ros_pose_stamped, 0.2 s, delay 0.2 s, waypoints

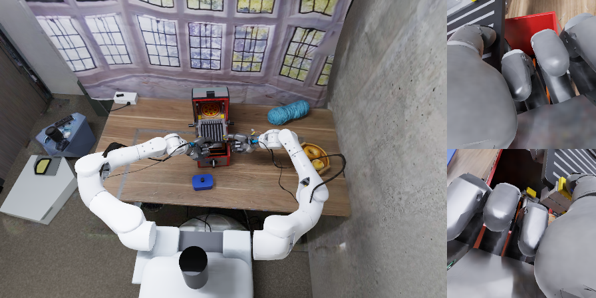R 587 -51 206, 6 100 0, 0 0 100, 25, tips -44 -148 235, -43 -183 236, -15 -137 142, 7 -135 145, 23 -142 130. L 571 10 207, 49 -87 -9, -17 1 -99, 2, tips -31 157 225, -32 170 226, -12 139 145, 10 140 147, 28 145 133. Camera -161 -49 1350, 52 0 -86, 4 -100 2
right_pose: {position: {x: 0.5871, y: -0.0513, z: 0.2063}, orientation: {x: 0.018, y: 0.707, z: 0.707, w: 0.021}}
right_gripper: {position: 0.0246}
right_thumb: {thumb_x: -0.0435, thumb_y: -0.1476, thumb_z: 0.2348}
right_index: {index_x: -0.0425, index_y: -0.1829, index_z: 0.2363}
right_middle: {middle_x: -0.0146, middle_y: -0.1367, middle_z: 0.1423}
right_ring: {ring_x: 0.0074, ring_y: -0.1354, ring_z: 0.1450}
right_little: {little_x: 0.0231, little_y: -0.1416, little_z: 0.1297}
left_pose: {position: {x: 0.5706, y: 0.0105, z: 0.2071}, orientation: {x: -0.236, y: 0.700, z: -0.662, w: 0.124}}
left_gripper: {position: 0.0025}
left_thumb: {thumb_x: -0.0314, thumb_y: 0.1574, thumb_z: 0.2246}
left_index: {index_x: -0.0321, index_y: 0.1701, index_z: 0.2262}
left_middle: {middle_x: -0.0122, middle_y: 0.1391, middle_z: 0.1448}
left_ring: {ring_x: 0.0102, ring_y: 0.1403, ring_z: 0.1467}
left_little: {little_x: 0.0283, little_y: 0.1448, little_z: 0.1333}

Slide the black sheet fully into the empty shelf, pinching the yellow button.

right_pose: {position: {x: 0.5872, y: -0.0521, z: 0.2059}, orientation: {x: 0.014, y: 0.706, z: 0.708, w: 0.021}}
right_gripper: {position: 0.0000}
right_index: {index_x: -0.0425, index_y: -0.1827, index_z: 0.2362}
left_pose: {position: {x: 0.5696, y: 0.0113, z: 0.2069}, orientation: {x: -0.236, y: 0.701, z: -0.662, w: 0.124}}
left_gripper: {position: 0.0000}
left_thumb: {thumb_x: -0.0316, thumb_y: 0.1571, thumb_z: 0.2249}
left_index: {index_x: -0.0321, index_y: 0.1698, index_z: 0.2260}
left_middle: {middle_x: -0.0123, middle_y: 0.1392, middle_z: 0.1447}
